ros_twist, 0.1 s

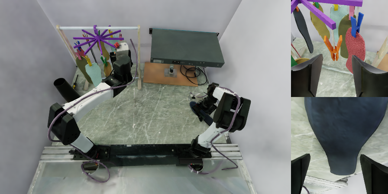R 231 -427 24, -5 2 -100, 57 -82 -4, 85. L 443 129 347, 96 26 -2, 26 -96 -2, 49. Camera -123 6 856, 52 -3 -85, -2 -100 2

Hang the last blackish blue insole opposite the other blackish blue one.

right_twist: {linear: {x: 0.002, y: -0.003, z: -0.014}, angular: {x: 0.00, y: -0.03, z: 0.01}}
right_gripper: {position: 0.085}
left_twist: {linear: {x: 0.034, y: 0.005, z: -0.005}, angular: {x: 0.00, y: 0.00, z: 0.00}}
left_gripper: {position: 0.050}
